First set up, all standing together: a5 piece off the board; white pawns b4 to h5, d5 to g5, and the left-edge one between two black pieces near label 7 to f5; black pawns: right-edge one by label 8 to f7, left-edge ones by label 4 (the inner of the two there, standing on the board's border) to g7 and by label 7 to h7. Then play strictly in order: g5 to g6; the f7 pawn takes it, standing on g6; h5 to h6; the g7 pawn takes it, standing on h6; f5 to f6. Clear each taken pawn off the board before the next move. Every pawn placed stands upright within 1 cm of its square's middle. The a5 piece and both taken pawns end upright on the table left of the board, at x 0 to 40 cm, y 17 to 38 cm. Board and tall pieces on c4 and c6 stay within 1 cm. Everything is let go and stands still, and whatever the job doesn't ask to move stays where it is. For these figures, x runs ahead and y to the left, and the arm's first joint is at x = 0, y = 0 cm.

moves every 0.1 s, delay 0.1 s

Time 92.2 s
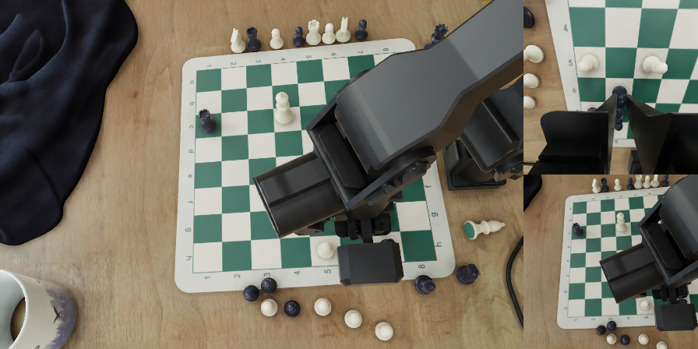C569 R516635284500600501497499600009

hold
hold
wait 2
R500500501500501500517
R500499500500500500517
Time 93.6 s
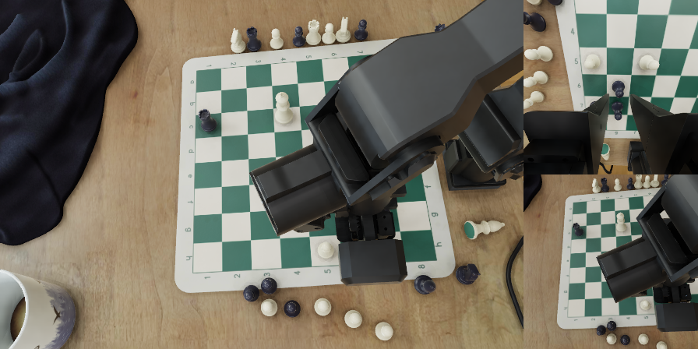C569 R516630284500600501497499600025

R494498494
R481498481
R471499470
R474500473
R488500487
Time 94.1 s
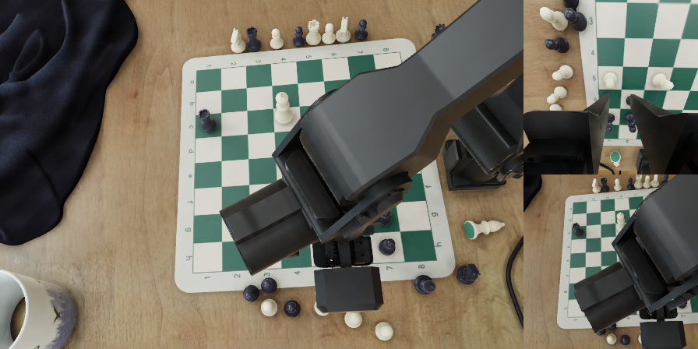C569 R508629275500600501497499600025

R497500497
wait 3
R500502500
R500505501
R500505500
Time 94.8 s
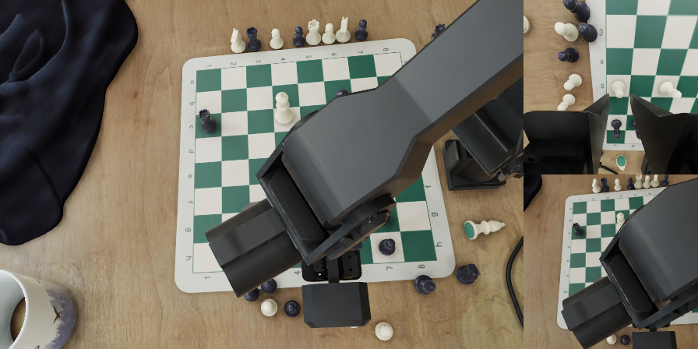C569 R507630275500600501498499600025

R500505500
R500505500
R501505500
R500504500
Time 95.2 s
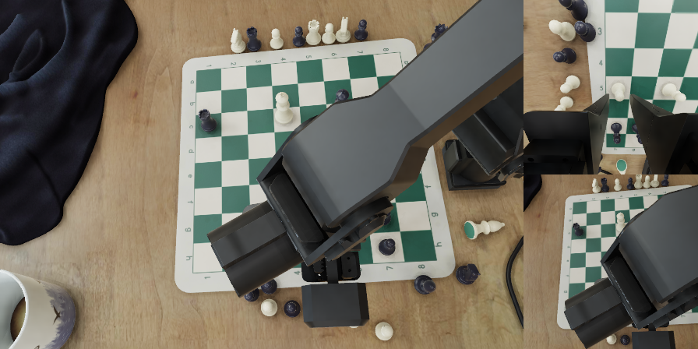C569 R507632275500600501498499600025

R500504500
R500505500
R500505500
R500505500
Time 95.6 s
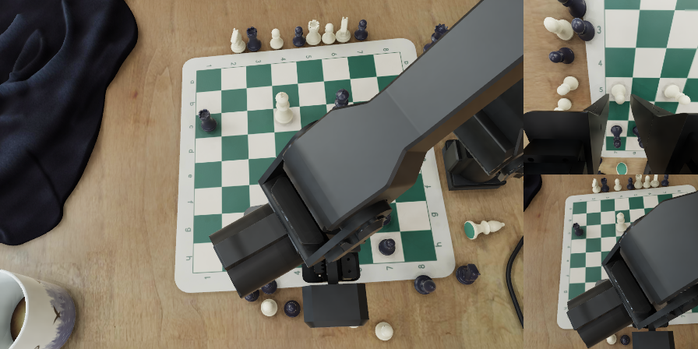C569 R507634275500600501498499600025

R500505500
R500503500
hold
hold
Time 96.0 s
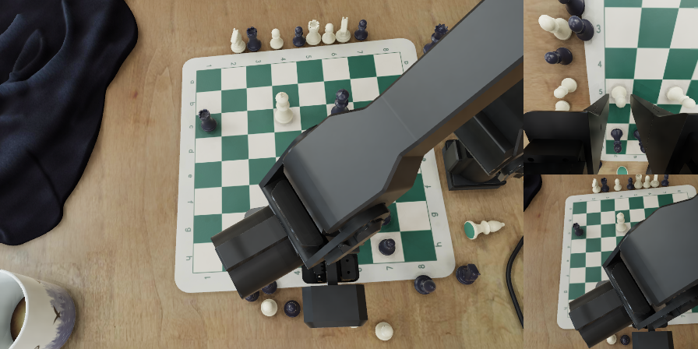C569 R507635275500600501498499600025

hold
hold
R500500500500500500475
R500500500500500500475
R500500500500500500489
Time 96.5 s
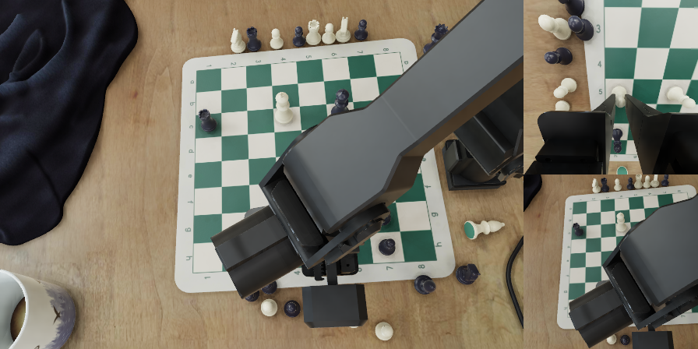C569 R507635275500600501498499600009

R500500501500500500492
R500500500500500500492
R500500500500500500492
R501497500
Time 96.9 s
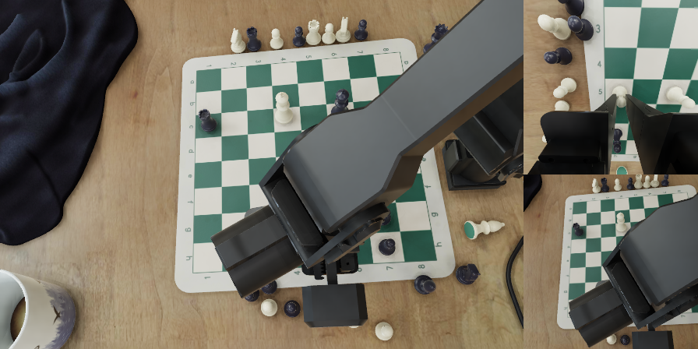C569 R507635275500600501498499600009

R502495500
R506493500
R510492500
R513492500
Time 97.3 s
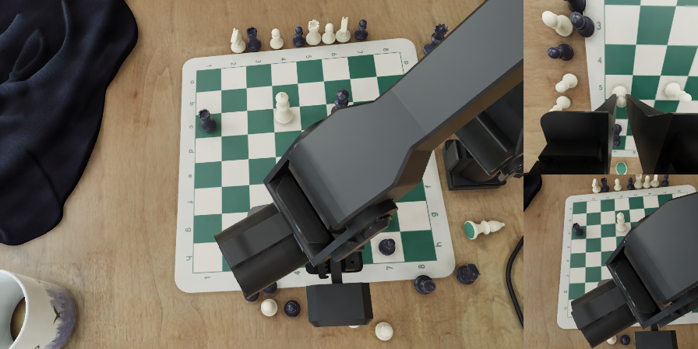C569 R508633275500600501497499600009

R510494500
R505497500
hold
hold
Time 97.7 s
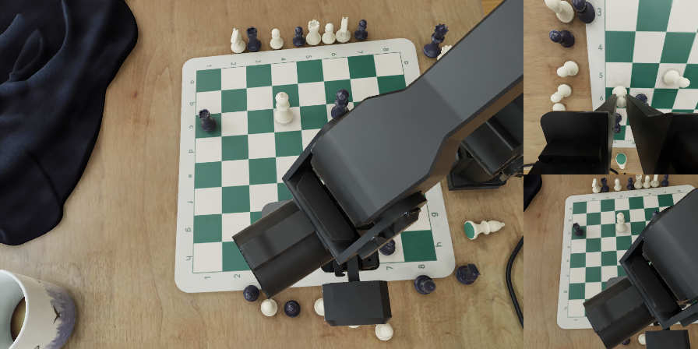C569 R512631275500600501497499600009

hold
R502500499
R505501500
R506501500
R506501500
